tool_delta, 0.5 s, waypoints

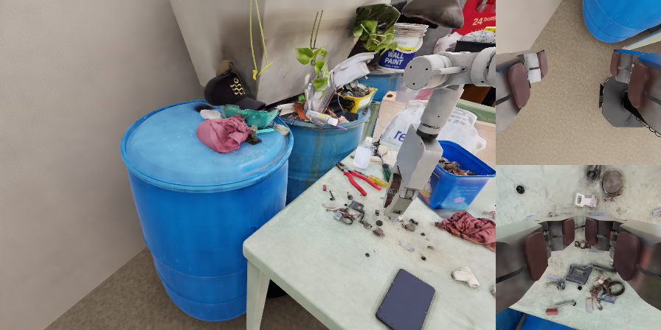R 464 562 555, 1 100 2, -35 2 -94, 26. L -511 307 212, 2 96 30, 100 -2 0, 102. Base. Camera 578, 0 56 83, 100 0 0

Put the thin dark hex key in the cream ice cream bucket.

R500499503500500500485 L500501500500500500500 B500500500
